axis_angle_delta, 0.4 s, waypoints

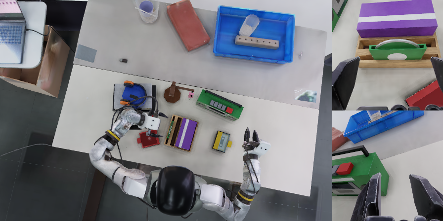R 267 -296 118, 94 1 -35, -12 -93 -34, 30. L 239 70 85, -6 -82 -57, -99 13 -8, 77. Camera 106 41 1333, 16 2 -99, 14 -99 0

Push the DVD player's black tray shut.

right position: 0.0 0.0 0.0; gripper: 3.1
left position: -1.3 4.4 4.5; rotation: -0.03 -0.04 1.00 16.8; gripper: 5.1
